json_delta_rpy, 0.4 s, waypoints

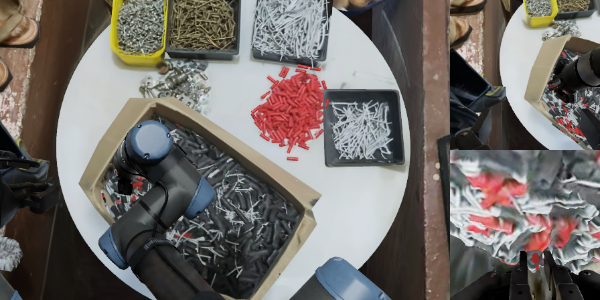R 473 210 89, -1 31 -95, -100 -2 0, 19. L 378 300 424, 48 -3 -88, -4 -100 1, 88. Camera 233 -46 1350, 24 3 -97, 11 -99 0

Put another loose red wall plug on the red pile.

{"right": {"position": {"x": -1.0, "y": 0.1, "z": -0.9}, "rotation": {"roll": -0.3, "pitch": 0.0, "yaw": 0.0}, "grip": 0.00}}
